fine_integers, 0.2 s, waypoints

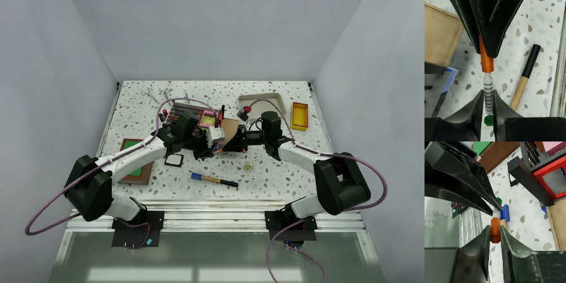R 253 -43 155, 6 98 -20, 74 -18 -65, 13. L 239 11 131, 11 -77 -63, -98 -19 6, 10. Camera -113 11 860, 49 0 -87, 0 -100 0
25297,-4264,15526,-16862,-6933,-6497,1290,23879,1138,13115,18779,-15049,8275,1049

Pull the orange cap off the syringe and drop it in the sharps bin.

26368,-7500,17577,-17161,-6743,-6539,0,23984,1269,13071,19044,-15031,8237,0
